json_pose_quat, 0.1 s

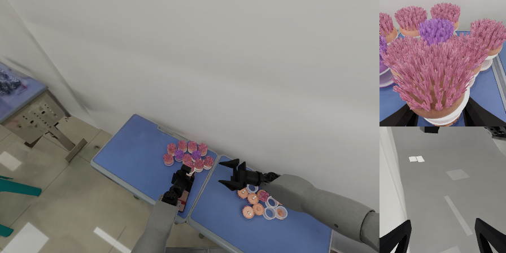R 427 -73 243, 12 97 21, -99 12 -2, 70. L 501 58 44, 78 -40 -48, -46 -89 0, 46. Base. Camera 161 61 972, 56 -1 -83, -1 -100 0
{"right": {"position": [0.427, -0.073, 0.243], "rotation": [0.588, -0.422, 0.465, 0.510], "gripper": 0.070}, "left": {"position": [0.501, 0.058, 0.044], "rotation": [0.118, 0.837, -0.203, 0.494], "gripper": 0.046}, "base": [0.000, 0.000, 0.000]}

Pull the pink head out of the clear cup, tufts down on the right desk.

{"right": {"rotation": [0.588, -0.423, 0.464, 0.510], "gripper": 0.071}, "left": {"position": [0.495, 0.064, 0.058], "rotation": [0.116, 0.838, -0.204, 0.493], "gripper": 0.039}}
